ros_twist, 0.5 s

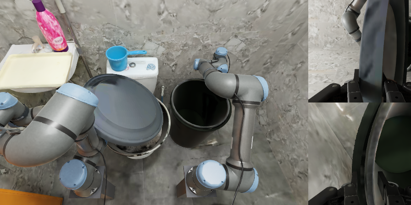R 771 -515 562, 0 0 -100, -90 43 0, 32. L 293 281 932, 27 -96 0, 0 0 -100, 28. Camera -144 -29 1620, 55 -3 -84, -1 -100 2

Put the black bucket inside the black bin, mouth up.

right_twist: {linear: {x: 0.000, y: 0.000, z: -0.001}, angular: {x: 0.00, y: 0.00, z: 0.00}}
right_gripper: {position: 0.000}
left_twist: {linear: {x: 0.000, y: 0.000, z: 0.000}, angular: {x: 0.00, y: 0.00, z: 0.00}}
left_gripper: {position: 0.000}
